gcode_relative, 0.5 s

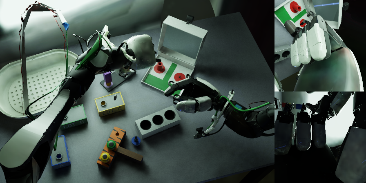R 370 -89 172, 18 68 71, -93 -13 36, 44, tips 41 108 70, 45 38 75, 24 75 5, 38 73 -10, 51 70 -25. L 541 -18 147, 1 5 -100, 13 -99 -5, 33, tips 34 -98 76, 37 -40 78, 22 -73 12, 37 -72 -1, 51 -71 -14. Camera -18 164 1008, 46 -17 -87, -35 -94 0

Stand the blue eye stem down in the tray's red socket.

T1 G91 G1 X0.0 Y0.0 Z0.0 A0.0 B0.0 C0.0 S49.5
T2 G91 G1 X-51.1 Y13.5 Z-15.7 A0.1 B8.4 C-9.4 S30.8
